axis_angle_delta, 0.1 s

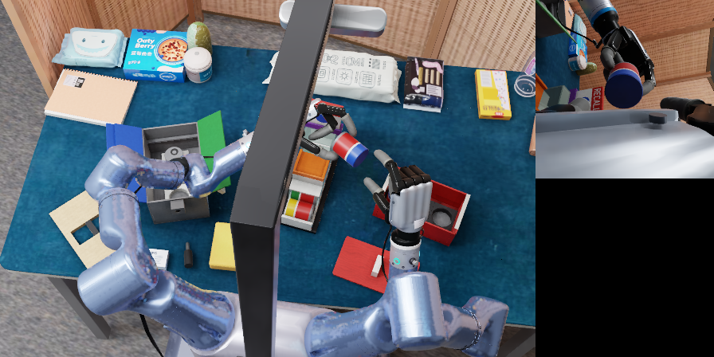R 333 -162 330, 62 79 -4, 19 -10 98, 69, tips -23 61 137, -29 148 136, -29 83 76, -47 87 73, -63 88 64. L 386 -91 326, -60 -80 3, 68 -49 54, 46, tips 33 76 136, 38 141 134, 36 85 76, 53 87 71, 71 91 66. Camera -339 -48 1463, 48 7 -87, 15 -99 0

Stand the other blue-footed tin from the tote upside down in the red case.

right position: 0.5 0.6 -0.1; gripper: 6.6; thumb: 0.0 0.0 0.0; index: 0.0 0.1 0.0; middle: 0.0 0.0 0.0; ring: 0.0 0.0 0.0
left position: 0.1 0.0 0.1; rotation: -0.71 -0.35 0.61 0.3; gripper: 2.0; thumb: 0.0 0.0 0.0; index: 0.0 0.0 0.0
